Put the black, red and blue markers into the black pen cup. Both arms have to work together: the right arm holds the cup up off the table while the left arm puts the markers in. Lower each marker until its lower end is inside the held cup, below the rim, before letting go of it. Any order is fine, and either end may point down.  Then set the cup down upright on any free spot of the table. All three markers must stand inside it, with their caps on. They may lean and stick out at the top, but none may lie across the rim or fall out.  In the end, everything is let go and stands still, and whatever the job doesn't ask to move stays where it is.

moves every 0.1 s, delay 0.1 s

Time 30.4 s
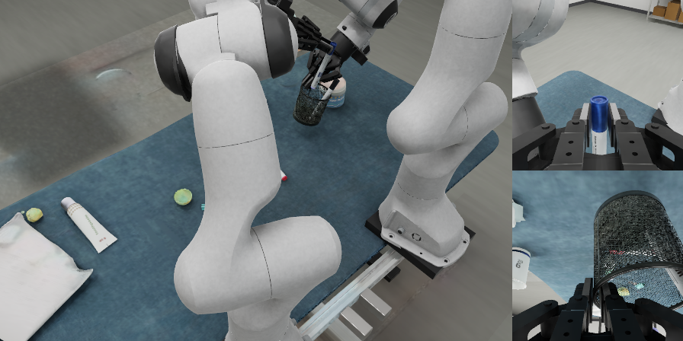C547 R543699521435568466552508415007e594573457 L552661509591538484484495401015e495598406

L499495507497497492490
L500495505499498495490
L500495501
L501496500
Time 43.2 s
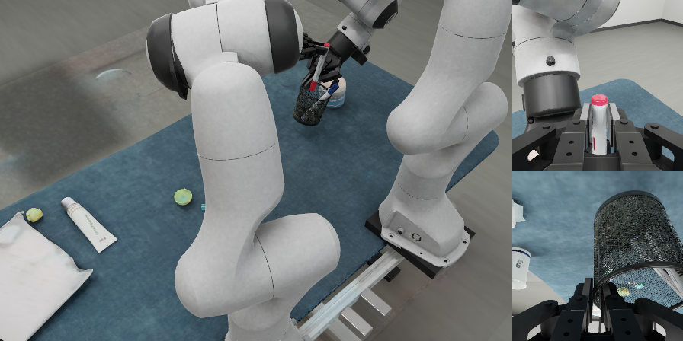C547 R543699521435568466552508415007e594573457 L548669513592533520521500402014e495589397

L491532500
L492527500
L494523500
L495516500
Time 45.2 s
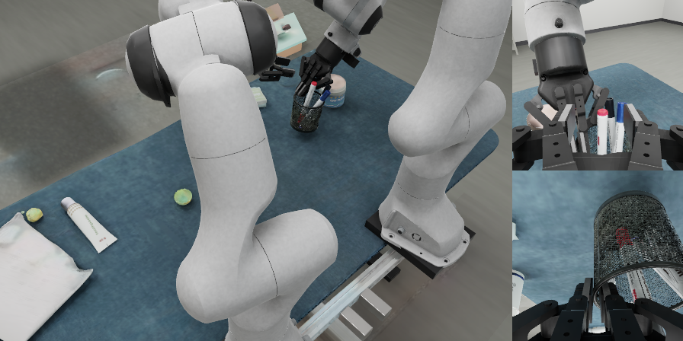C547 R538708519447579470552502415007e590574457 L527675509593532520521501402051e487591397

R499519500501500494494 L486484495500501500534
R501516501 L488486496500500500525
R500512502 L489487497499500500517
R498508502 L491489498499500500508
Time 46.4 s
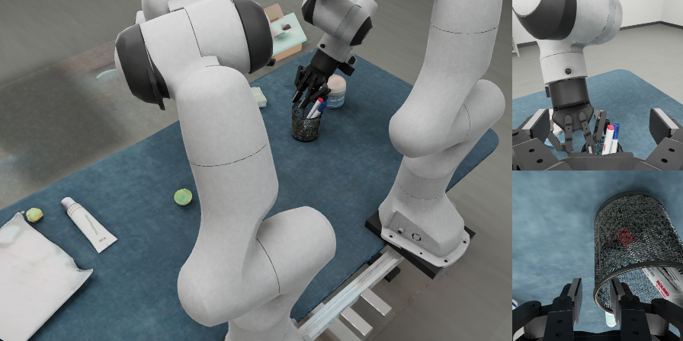C547 R538716519451582470552501415026e588576460 L517664507593531520521501402085e486588392

R506489504
R511477507
R515469508
R510479505
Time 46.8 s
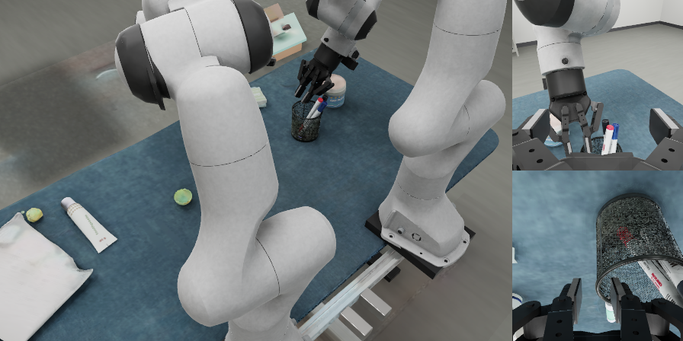C547 R542707523450582471552502415026e590574457 L517664507593531520521500402085e486588392

R509484503499500499524
R508486503499500499524
R510480506500500500520
R510480504500500501512
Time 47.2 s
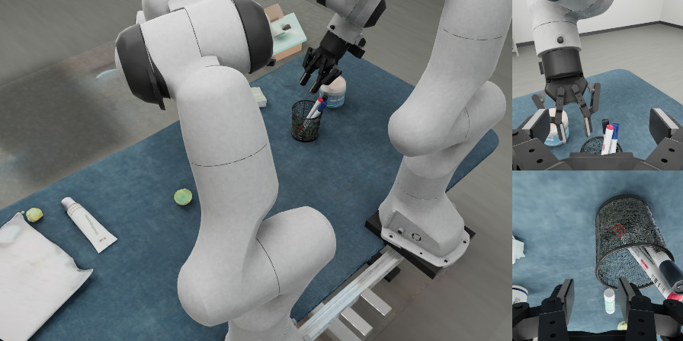C547 R545701525450582471552501414047e593573454 L517664507593532520521500402085e486588392

R507489501500500500538
R504492501499500499535
R504492502500500499531
R505492502500499500522
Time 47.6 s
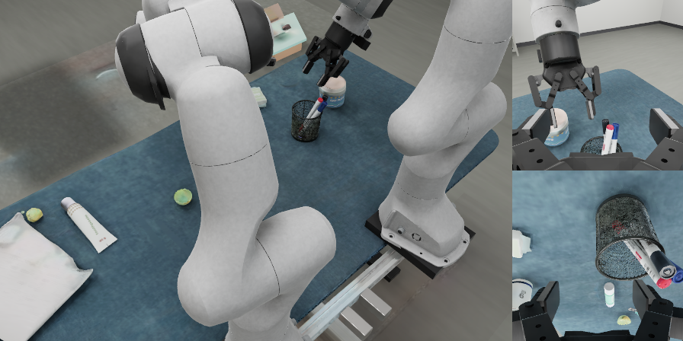C547 R547697526451582471552501414071e595572451 L517664507593532520521500402085e486588392

R504493501500500500514
R504493501499500500506
R504492501
R503494500
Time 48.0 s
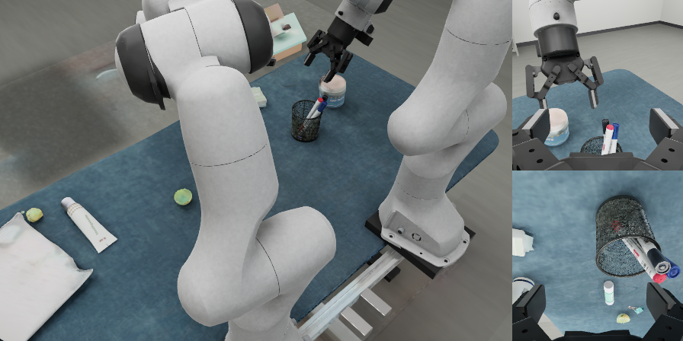C547 R549694527451582471552501414085e596571450 L517664507593532520521500402085e486588392

R502498500
R500500499
hold
hold
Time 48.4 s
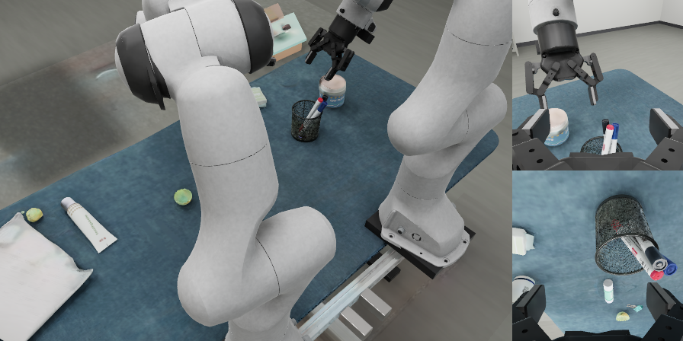C547 R549694527451582471552501414085e597571450 L517664507593532520521500402085e486588392

hold
hold
hold
hold
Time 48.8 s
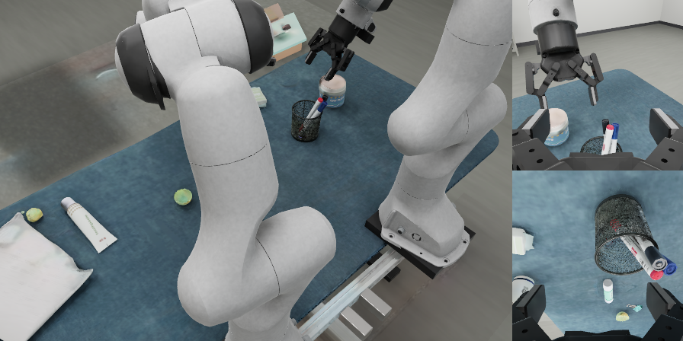C547 R549694526451582471552500414085e597571450 L517664507593532520521500402085e486588392

hold
hold
hold
hold
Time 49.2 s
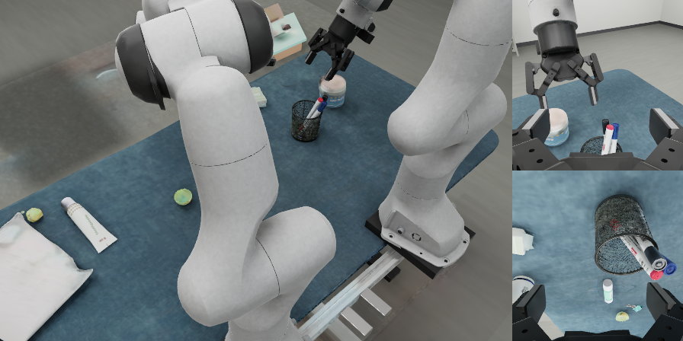C547 R549694526451582471552500414085e597571450 L517664507593532520521500402085e486588392

hold
hold
hold
hold
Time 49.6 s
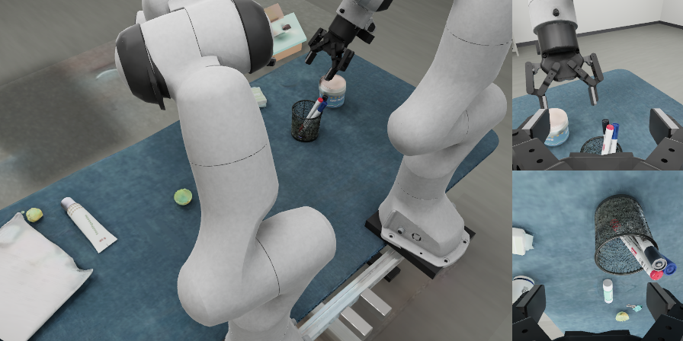C547 R549694526451582471552500414085e597571450 L517664507593532520521500402085e486588392

done
